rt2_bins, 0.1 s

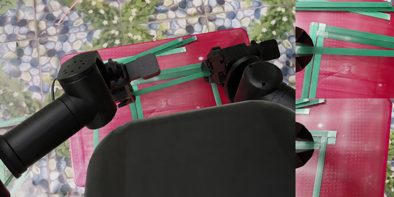R 372 -206 41, 20 12 -97, -98 -6 -21, 14. L 358 23 44, 2 -24 -97, -100 -7 0, 14. Camera 97 29 1030, 23 -5 -97, -22 -98 0

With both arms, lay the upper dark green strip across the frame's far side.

0 126 126 126 129 128 124 255 130 125 126 128 128 124 255
